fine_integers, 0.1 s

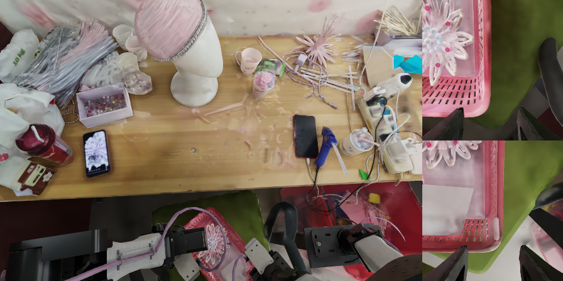R -57 -176 -95, 15 11 -98, 61 -80 1, 42. L 4 71 -100, -14 -10 -98, -60 80 1, 42. Camera 57 0 723, 35 -6 -94, -7 -100 4
-5732,-17638,-9484,-29117,-9842,-2799,4179,414,7140,-10028,9491,-28174,701,4240

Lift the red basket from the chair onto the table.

-5624,-17449,-9712,-29087,-9833,-2779,4310,361,7165,-10322,9512,-28142,771,4330
